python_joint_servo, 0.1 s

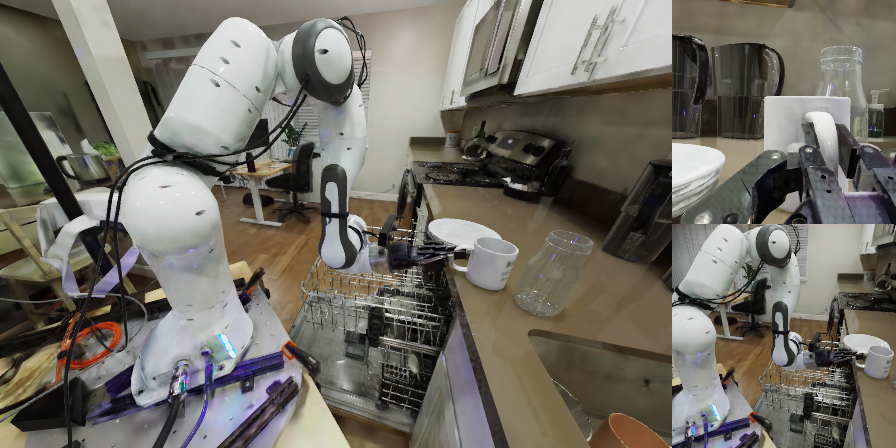R joints 4 38 -4 -138 -122 75 -4, 522 -243 63, 49 -81 33, -86 -51 3, 15. Camera 28 -415 357, 52 72 -45, 81 -59 0
arm.servo_j([0.061, 0.657, -0.067, -2.403, -2.123, 1.311, -0.063])
arm.gripper.move(0.015)

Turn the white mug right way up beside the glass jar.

arm.gripper.move(0.038)
